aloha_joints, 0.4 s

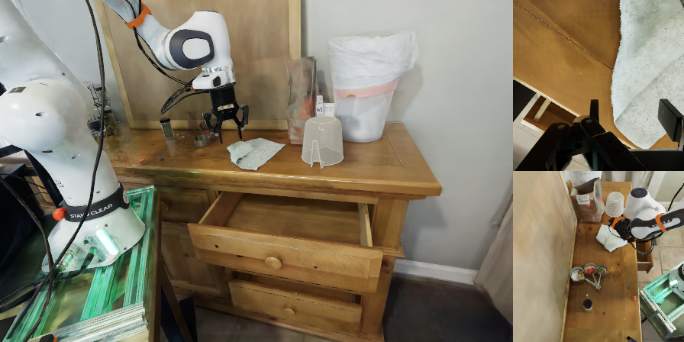R joints 1 -15 25 -156 9 143 110, 363 169 82, 3 0 -100, 100 0 3, 59. Camera 234 -586 355, 23 85 -47, 95 -31 -10
[0.025, -0.264, 0.438, -2.715, 0.154, 2.488, 1.915, 0.67]

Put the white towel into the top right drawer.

[0.013, -0.165, 0.489, -2.668, 0.129, 2.518, 2.055, 0.68]
